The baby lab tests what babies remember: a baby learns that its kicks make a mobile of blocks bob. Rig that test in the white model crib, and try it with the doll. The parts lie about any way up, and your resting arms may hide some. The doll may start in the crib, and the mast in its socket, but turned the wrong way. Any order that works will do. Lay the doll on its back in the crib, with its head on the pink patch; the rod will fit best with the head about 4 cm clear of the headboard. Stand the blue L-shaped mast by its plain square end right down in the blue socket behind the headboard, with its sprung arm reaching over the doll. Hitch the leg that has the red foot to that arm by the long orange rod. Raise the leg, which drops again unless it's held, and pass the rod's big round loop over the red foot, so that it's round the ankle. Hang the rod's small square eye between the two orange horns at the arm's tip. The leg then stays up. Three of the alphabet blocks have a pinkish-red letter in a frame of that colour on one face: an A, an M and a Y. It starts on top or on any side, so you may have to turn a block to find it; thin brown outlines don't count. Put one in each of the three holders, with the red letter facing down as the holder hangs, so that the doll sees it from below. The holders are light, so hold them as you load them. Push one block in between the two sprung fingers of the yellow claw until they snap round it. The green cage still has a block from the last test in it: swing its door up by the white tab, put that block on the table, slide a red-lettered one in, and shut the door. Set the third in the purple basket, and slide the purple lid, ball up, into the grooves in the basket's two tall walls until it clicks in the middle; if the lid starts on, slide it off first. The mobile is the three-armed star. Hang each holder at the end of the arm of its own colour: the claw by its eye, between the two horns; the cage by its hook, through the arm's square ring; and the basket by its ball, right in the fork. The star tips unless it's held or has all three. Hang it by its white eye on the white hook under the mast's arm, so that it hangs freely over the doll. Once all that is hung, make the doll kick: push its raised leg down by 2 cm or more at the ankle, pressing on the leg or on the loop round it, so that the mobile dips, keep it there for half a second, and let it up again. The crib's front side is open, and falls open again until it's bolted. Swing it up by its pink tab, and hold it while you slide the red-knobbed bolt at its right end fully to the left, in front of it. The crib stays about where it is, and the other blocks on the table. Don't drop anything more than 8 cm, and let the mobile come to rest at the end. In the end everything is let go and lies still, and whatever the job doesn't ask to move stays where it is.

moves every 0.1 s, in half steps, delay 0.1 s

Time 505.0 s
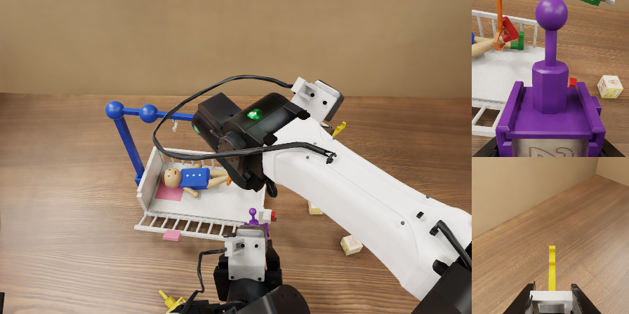C553 R532606344567537564569499428022 L507642313516534592598485488042

L574462513528508516490
L577460515531508515490
L569462513525506512490
L566464510525508517490
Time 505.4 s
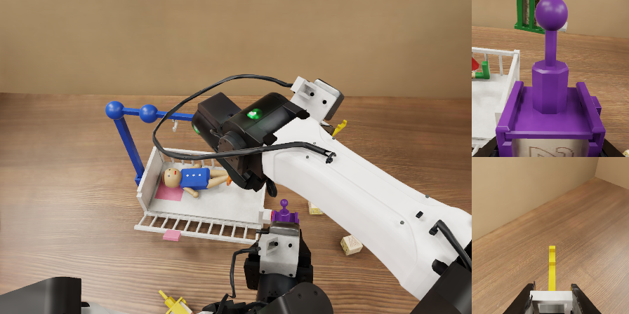C553 R532606345568536564569499428022 L518638316521522595598489481042

L571458510526508510490
L559464506522506510490
L553470506518504513490
L549468508517504511490
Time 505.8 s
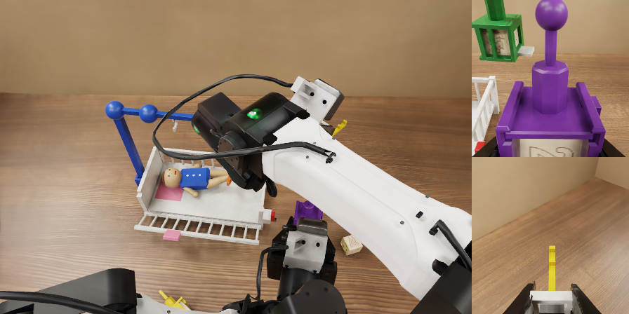C553 R532606345568536564569499428022 L526634318524512596597494477042

L543470508514504507490
L542474505514504507490
L542476505513506504490
L542478505512506503490
